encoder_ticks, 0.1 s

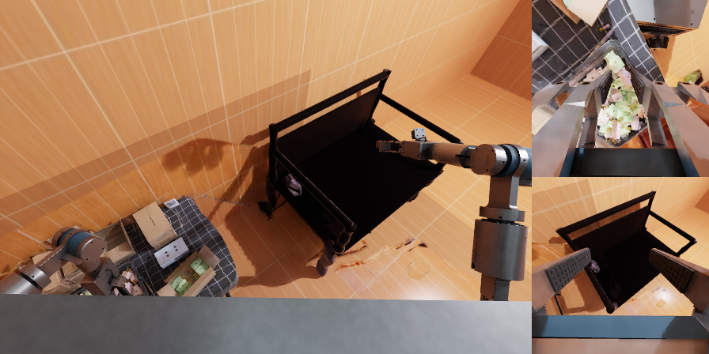R joints 121 -75 -84 -94 18 77 -5, 639 -398 468, 76 1 -65, 0 -100 -1, 93. L joints -80 -63 112 -95 -28 86 68, 230 476 115, -21 -5 -98, -98 -1 22, 32. Torso joints 80. Base. Camera 54 1 1049, 61 1 -79, 1 -100 0
3428,1200,1096,978,2248,2929,1991,93,1142,1328,3317,965,1727,3027,2818,32,80,0,0,2048

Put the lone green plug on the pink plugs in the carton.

3428,1200,1096,978,2248,2929,1991,93,1136,1362,3232,996,1616,3022,2937,34,80,0,0,2048
